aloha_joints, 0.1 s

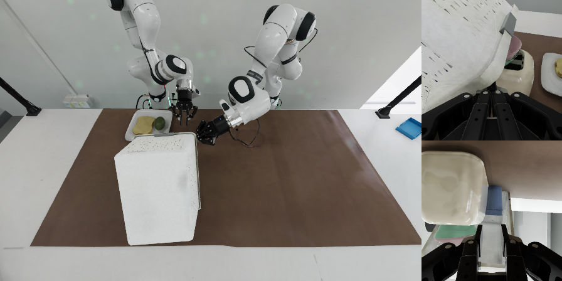R joints 29 -25 10 -159 -111 145 -47, 430 -162 160, 92 1 -40, -3 100 -5, 26. L joints -41 15 1 -107 -97 148 114, 574 -107 214, 28 -87 -39, -95 -31 0, 1. Camera 992 -38 790, -59 1 -81, 1 100 1
[-0.719, 0.253, 0.010, -1.868, -1.695, 2.586, 1.987, 0.01, 0.506, -0.439, 0.170, -2.775, -1.933, 2.532, -0.818, 0.30]

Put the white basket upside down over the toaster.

[-0.718, 0.251, 0.010, -1.871, -1.697, 2.582, 1.990, 0.00, 0.458, -0.691, 0.048, -2.861, -1.527, 2.752, -1.357, 0.30]
